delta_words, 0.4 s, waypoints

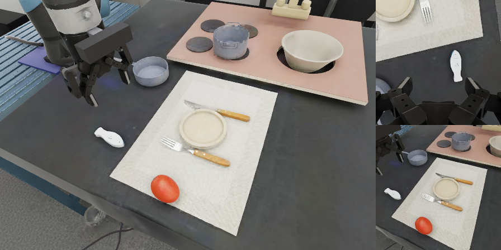R -195 324 355, 0 100 -2, -62 -1 -78, 85. Camera 466, -4 79 61, 100 5 0

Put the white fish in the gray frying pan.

R left 31 down 62 near 38 tipaway 1 ccw 7
